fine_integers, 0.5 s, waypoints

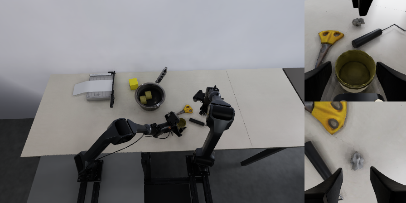R 328 -410 64, 2 -8 -100, 70 -71 7, 49. L 258 -238 29, 39 -77 -50, -90 -45 0, 78. Camera -191 -31 1031, 53 -3 -85, -5 -100 0
32817,-41018,6383,28351,11633,-156,4903,25830,-23815,2905,19922,-12345,11489,7834

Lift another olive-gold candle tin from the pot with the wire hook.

27743,-34903,6345,25947,15251,-2597,5666,24293,-14733,7919,21362,-11487,11967,7982
